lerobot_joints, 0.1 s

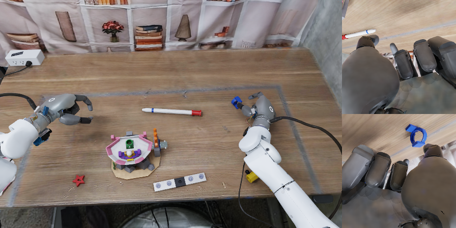R joints -54 -36 -20 -104 4 -46 -31, 626 -345 71, 65 27 -71, -38 92 0, 41, tips -50 -139 234, -50 -192 235, -14 -138 140, 5 -143 133, 21 -150 124. L joints 58 48 4 -102 21 -4 -21, 565 234 135, 10 -49 -87, 98 19 1, 28, tips -66 149 220, -64 185 220, -32 150 130, -10 154 129, 2 168 110. Camera 34 -9 875, 57 -4 -82, -7 -100 0
{"right_j1.pos": -53.9, "right_j2.pos": -35.5, "right_j3.pos": -20.0, "right_j4.pos": -104.5, "right_j5.pos": 3.6, "right_j6.pos": -46.4, "right_j7.pos": -31.0, "right_grip.pos": 43, "right_thumb_x.pos": -50.3, "right_thumb_y.pos": -138.9, "right_thumb_z.pos": 234.1, "right_index_x.pos": -49.7, "right_index_y.pos": -191.5, "right_index_z.pos": 234.9, "right_middle_x.pos": -14.1, "right_middle_y.pos": -137.9, "right_middle_z.pos": 139.7, "right_ring_x.pos": 5.0, "right_ring_y.pos": -143.2, "right_ring_z.pos": 133.0, "right_little_x.pos": 20.5, "right_little_y.pos": -149.8, "right_little_z.pos": 123.6, "left_j1.pos": 58.4, "left_j2.pos": 48.3, "left_j3.pos": 4.2, "left_j4.pos": -101.9, "left_j5.pos": 21.1, "left_j6.pos": -4.0, "left_j7.pos": -20.8, "left_grip.pos": 30, "left_thumb_x.pos": -65.6, "left_thumb_y.pos": 149.0, "left_thumb_z.pos": 220.4, "left_index_x.pos": -64.4, "left_index_y.pos": 185.3, "left_index_z.pos": 220.1, "left_middle_x.pos": -32.2, "left_middle_y.pos": 149.6, "left_middle_z.pos": 130.1, "left_ring_x.pos": -9.6, "left_ring_y.pos": 153.8, "left_ring_z.pos": 128.5, "left_little_x.pos": 2.5, "left_little_y.pos": 167.8, "left_little_z.pos": 110.4}

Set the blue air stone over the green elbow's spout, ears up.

{"right_j1.pos": -52.9, "right_j2.pos": -34.9, "right_j3.pos": -20.8, "right_j4.pos": -102.6, "right_j5.pos": 3.2, "right_j6.pos": -45.6, "right_j7.pos": -31.1, "right_grip.pos": 43, "right_thumb_x.pos": -50.3, "right_thumb_y.pos": -138.9, "right_thumb_z.pos": 234.1, "right_index_x.pos": -49.7, "right_index_y.pos": -191.5, "right_index_z.pos": 234.9, "right_middle_x.pos": -14.1, "right_middle_y.pos": -137.9, "right_middle_z.pos": 139.7, "right_ring_x.pos": 5.0, "right_ring_y.pos": -143.1, "right_ring_z.pos": 133.0, "right_little_x.pos": 20.5, "right_little_y.pos": -149.8, "right_little_z.pos": 123.6, "left_j1.pos": 58.4, "left_j2.pos": 48.3, "left_j3.pos": 4.2, "left_j4.pos": -101.9, "left_j5.pos": 21.1, "left_j6.pos": -4.0, "left_j7.pos": -20.8, "left_grip.pos": 32, "left_thumb_x.pos": -65.1, "left_thumb_y.pos": 149.8, "left_thumb_z.pos": 220.1, "left_index_x.pos": -64.4, "left_index_y.pos": 185.3, "left_index_z.pos": 220.1, "left_middle_x.pos": -32.2, "left_middle_y.pos": 149.7, "left_middle_z.pos": 130.0, "left_ring_x.pos": -9.6, "left_ring_y.pos": 153.8, "left_ring_z.pos": 128.5, "left_little_x.pos": 2.5, "left_little_y.pos": 167.8, "left_little_z.pos": 110.4}
